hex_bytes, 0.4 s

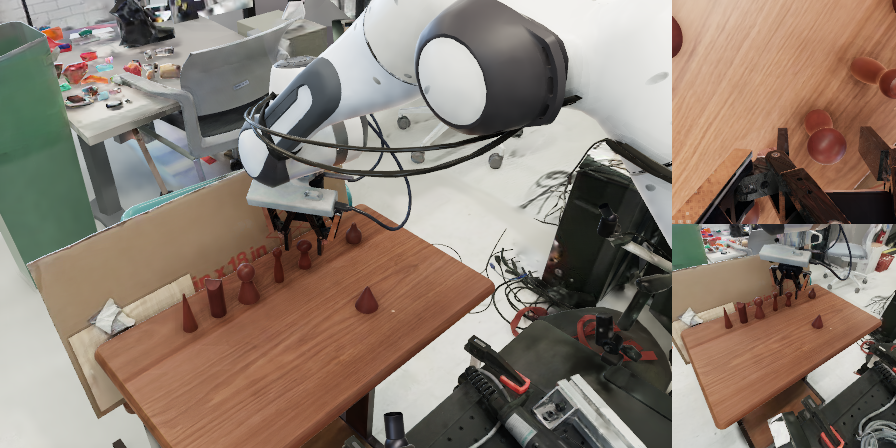R -56 666 819, 0 100 0, -98 0 22, 56. Camera 713, 0 60 80, 100 0 0

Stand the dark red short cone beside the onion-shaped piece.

87F73257E80880268E272
